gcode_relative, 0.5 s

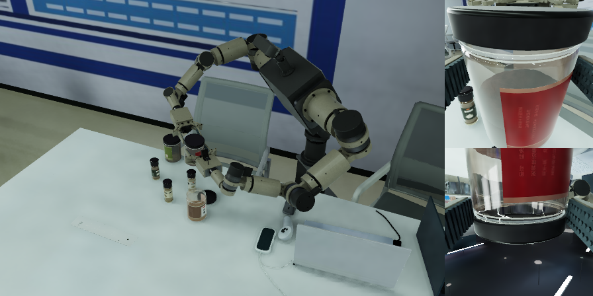R 507 29 254, -6 96 -27, -100 -6 0, 72. L 505 54 228, 11 -99 0, -99 -11 0, 76. Camera 927 1531 1276, -29 -77 -56, -94 35 0

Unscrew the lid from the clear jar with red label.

T1 G91 G1 X0.7 Y3.9 Z22.2 A3.2 B0.1 C-0.2 S33.5
T2 G91 G1 X-0.2 Y-0.8 Z1.3 A0.0 B-0.1 C-0.1 S68.3
